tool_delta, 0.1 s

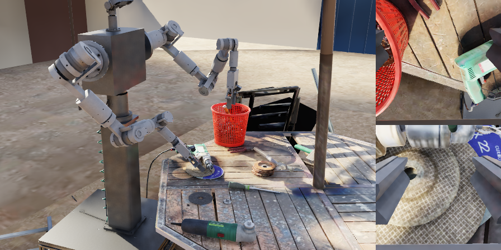R 67 904 1854, 65 75 16, 23 1 -97, 52. L 242 661 2120, -2 100 -3, -36 -3 -93, 74. Camera 948, 0 34 94, 100 0 0

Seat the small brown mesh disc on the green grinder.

R500500502501500500501 L500500500500500500500
